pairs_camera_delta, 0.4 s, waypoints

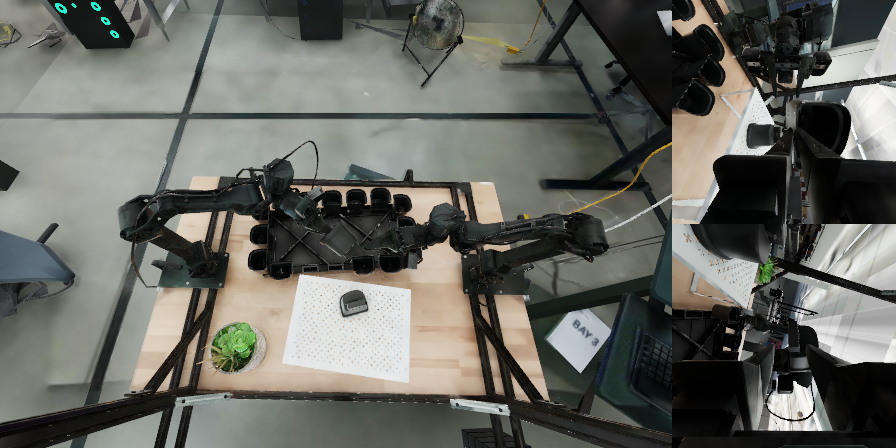R 86 56 704, -98 20 -6, 2 -19 -98, 36. L -14 23 704, 80 58 -16, -2 -24 -97, 4. Camera 941, 0 -43 -90

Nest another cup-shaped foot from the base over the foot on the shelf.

R: position x=+4 y=+1 z=-12 rotation rx=+2.3 ry=-5.2 rz=+2.4 grip=-1 | L: position x=+3 y=-2 z=-5 rotation rx=-3.0 ry=+1.3 rz=-0.6 grip=-4
